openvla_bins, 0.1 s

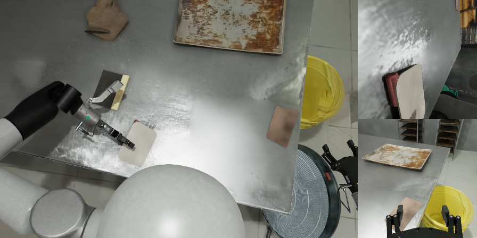R 477 84 811, -16 -84 52, 98 -17 4, 69. L -186 86 981, 70 58 42, 47 7 -88, 63. Camera 1009, 0 -27 -96

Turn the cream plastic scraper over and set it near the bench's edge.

128 128 128 128 128 128 255 128 128 128 128 128 128 237
